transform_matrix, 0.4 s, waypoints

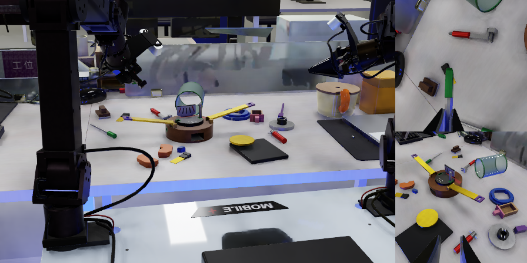R 279 -242 188, 54 76 -36, 81 -58 -1, 18. L 457 165 139, 66 -24 -71, -72 -49 -50, 6. Camera -726 238 437, 92 -19 -35, -20 -98 1
right matrix: 0.217 0.813 0.540 0.279 0.286 -0.582 0.761 -0.242 0.933 -0.011 -0.359 0.188; gripper: 0.018
left matrix: 0.230 -0.716 0.659 0.457 -0.836 -0.492 -0.243 0.165 0.498 -0.495 -0.712 0.139; gripper: 0.006

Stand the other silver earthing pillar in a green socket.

right matrix: 0.215 0.814 0.540 0.279 0.288 -0.581 0.761 -0.242 0.933 -0.009 -0.359 0.188; gripper: 0.019
left matrix: -0.258 -0.723 0.640 0.442 -0.959 0.272 -0.080 0.116 -0.116 -0.635 -0.764 0.153; gripper: 0.000
